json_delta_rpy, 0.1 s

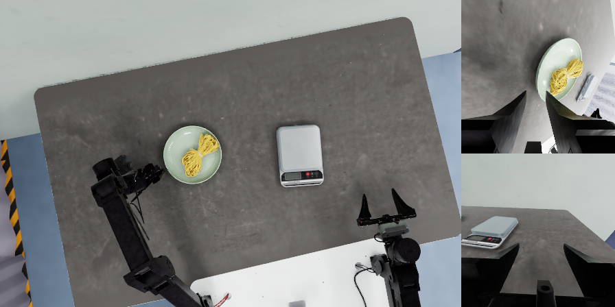R 235 -321 99, 96 -7 -27, -6 -100 3, 88. L 462 348 66, 13 -54 -83, 22 -80 56, 35. Camera 419 116 1171, 5 -1 -100, -23 -97 0

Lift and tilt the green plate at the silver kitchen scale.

{"left": {"position": {"x": 2.1, "y": -0.9, "z": -1.7}, "grip": 0.39}}
